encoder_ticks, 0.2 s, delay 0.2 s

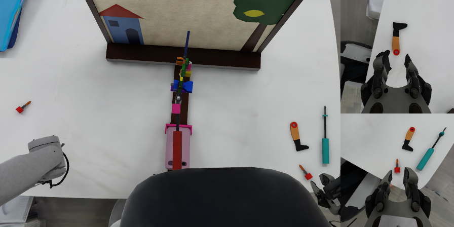R joints -88 0 6 -89 -31 0 -51, 156 -441 51, 66 41 -63, 53 -85 0, 31. L joints 58 -18 -14 -110 -125 16 76, 179 450 54, -13 44 -89, 94 34 2, 37. Camera 193 31 1072, 17 0 -99, 1 -100 0
1052,2050,2120,1033,1692,2049,1468,31,2704,1843,1888,792,629,2231,2910,37

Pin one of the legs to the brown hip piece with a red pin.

1052,2050,2120,1033,1692,2049,1468,32,2701,1823,1887,829,601,2230,2941,37
